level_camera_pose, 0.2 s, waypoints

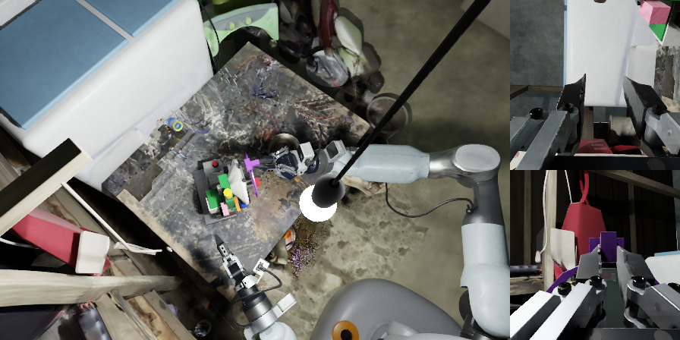R 4 764 281, -84 -50 -22, -27 4 96, 12. L -98 857 106, -53 1 85, 2 100 0, 31. Camera 1099, 0 94 33, 100 0 0
R501691320416450478473504596012 L476714276447501585502600500031

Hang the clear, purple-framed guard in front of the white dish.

R499692320417449478473503596000 L475714276447501585502600500031
